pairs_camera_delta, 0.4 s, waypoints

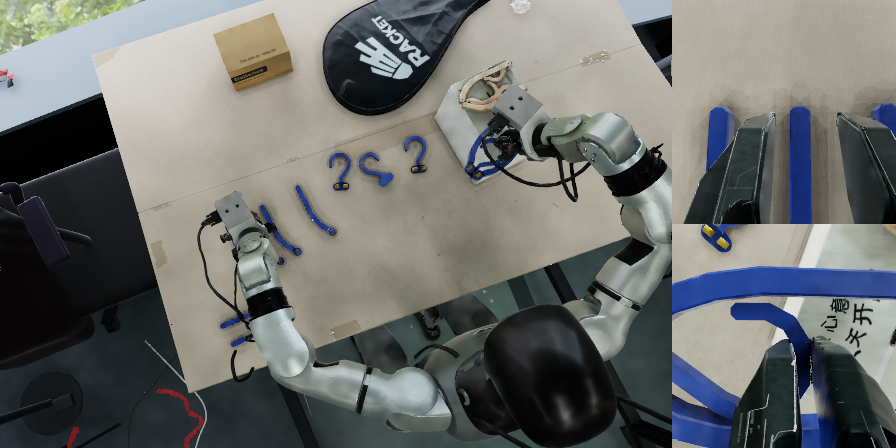R 283 -141 786, -31 -13 94, 68 -73 12, 7. L -183 -12 911, -31 -39 87, 87 -48 10, 24. Camera 942, 0 -18 -98

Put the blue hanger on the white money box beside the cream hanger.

R: position x=+36 y=-27 z=+10 rotation rx=-0.4 ry=+1.9 rz=+12.5 grip=-7 | L: position x=+0 y=+0 z=+1 rotation rx=-0.1 ry=+0.1 rz=+0.0 grip=+1
